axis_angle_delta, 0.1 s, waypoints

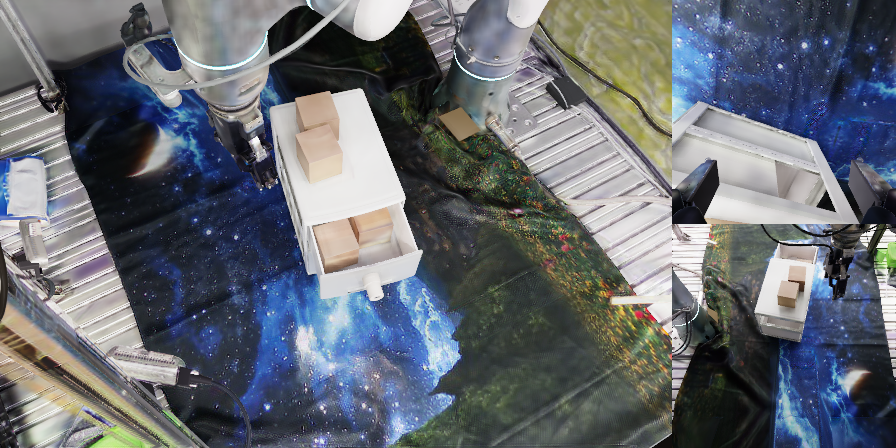R 514 47 225, -1 -10 -100, 19 -98 9, 85. Camera 645 553 1000, -24 -40 -89, -88 48 2

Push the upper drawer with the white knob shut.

position: 2.0 9.9 0.2; rotation: -0.34 0.21 0.92 18.3; gripper: 7.3
